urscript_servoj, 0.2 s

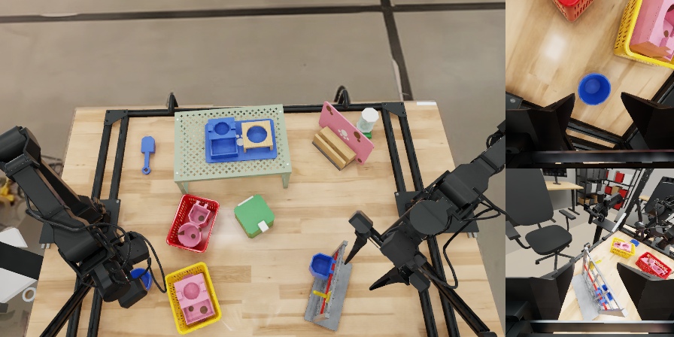R joints 37 55 52 -28 -2 -9, -195 -205 268, -53 67 -51, 73 67 12, 64. L joints -53 69 40 -51 -3 -86, -161 326 78, -10 -15 -98, -82 -54 17, 70. Camera -308 7 1020, 43 0 -90, -2 -100 -2
servoj([0.6402, 0.9556, 0.9046, -0.4881, -0.0347, -0.1541]) # right
rq_move(49) # right
servoj([-0.9221, 1.1988, 0.6997, -0.8954, -0.0593, -1.5013]) # left
rq_move(32) # left

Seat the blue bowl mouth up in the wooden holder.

rq_move(47) # right
servoj([-0.8137, 1.1984, 0.6968, -0.8989, 0.0571, -1.5380]) # left
rq_move(19) # left
